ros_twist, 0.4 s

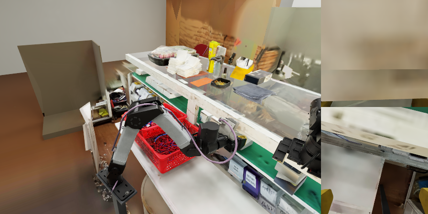R 278 -253 189, 47 2 -88, 2 -100 -1, 94. L 442 -10 92, 96 -27 0, -27 -96 -2, 67. Camera -244 -212 579, 62 61 -49, 70 -72 0

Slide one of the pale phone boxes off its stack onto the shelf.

right_twist: {linear: {x: 0.000, y: 0.000, z: 0.000}, angular: {x: 0.00, y: 0.00, z: 0.00}}
right_gripper: {position: 0.094}
left_twist: {linear: {x: -0.023, y: -0.087, z: 0.028}, angular: {x: -0.08, y: -0.04, z: -0.03}}
left_gripper: {position: 0.025}
